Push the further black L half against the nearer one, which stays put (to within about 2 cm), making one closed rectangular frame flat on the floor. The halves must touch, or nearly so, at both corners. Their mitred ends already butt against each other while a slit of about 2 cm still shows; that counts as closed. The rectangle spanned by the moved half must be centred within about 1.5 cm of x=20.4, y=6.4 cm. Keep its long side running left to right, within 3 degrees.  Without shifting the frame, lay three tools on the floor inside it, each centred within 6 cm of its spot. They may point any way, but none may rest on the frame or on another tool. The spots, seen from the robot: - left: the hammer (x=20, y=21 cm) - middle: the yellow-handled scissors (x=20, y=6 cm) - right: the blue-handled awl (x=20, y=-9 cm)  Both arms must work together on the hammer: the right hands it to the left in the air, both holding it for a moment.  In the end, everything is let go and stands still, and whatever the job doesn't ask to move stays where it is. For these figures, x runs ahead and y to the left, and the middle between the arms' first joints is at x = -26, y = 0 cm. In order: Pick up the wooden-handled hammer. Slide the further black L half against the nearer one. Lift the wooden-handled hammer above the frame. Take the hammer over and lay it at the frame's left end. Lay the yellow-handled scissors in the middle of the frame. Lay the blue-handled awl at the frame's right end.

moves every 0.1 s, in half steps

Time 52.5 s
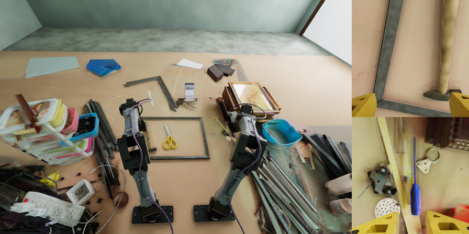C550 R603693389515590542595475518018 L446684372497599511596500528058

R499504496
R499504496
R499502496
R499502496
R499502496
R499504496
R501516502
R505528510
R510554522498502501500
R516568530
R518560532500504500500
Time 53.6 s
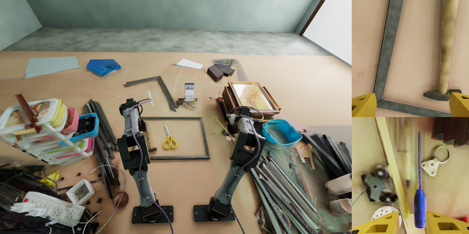C550 R604703390514591538596478519018 L446684372497599511596500528058

R519540535505504497500
R520516539509504496500
R520506539510504495500
R517508534509504496500
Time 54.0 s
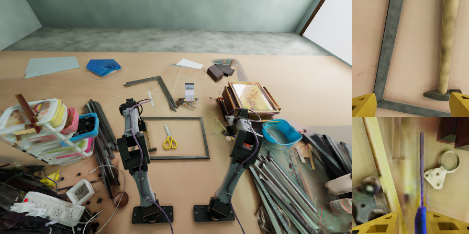C550 R605709393514591538596478519018 L446684372497599511596500528058

R515510527507506498500
R512506522505506497500
R513504520505506497500
R512506518502506499500
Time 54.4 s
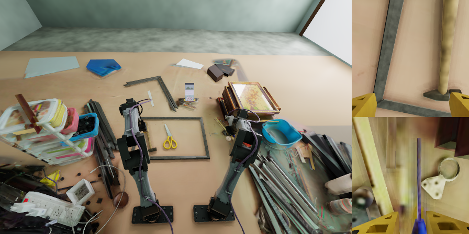C550 R606711395515591540596477518018 L446684372497599511596500528058

R510510517502506499500
R510512517
R508508515
R507506512
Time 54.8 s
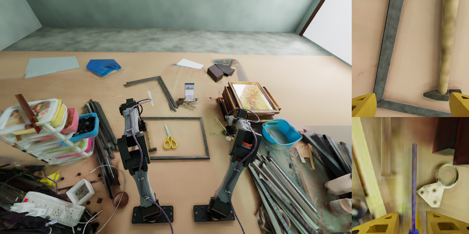C550 R607713397515590540595476518018 L446684372497599511596500528058

R506506508
R505506505
R503506505
R503506505
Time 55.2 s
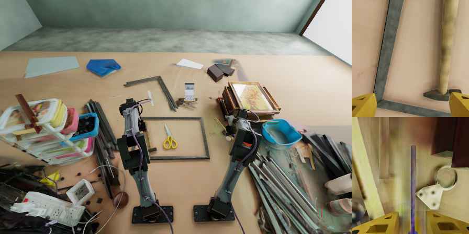C550 R607713398515590541596476517018 L446684372497599511596500528058

R503504505
R501504502
hold
hold
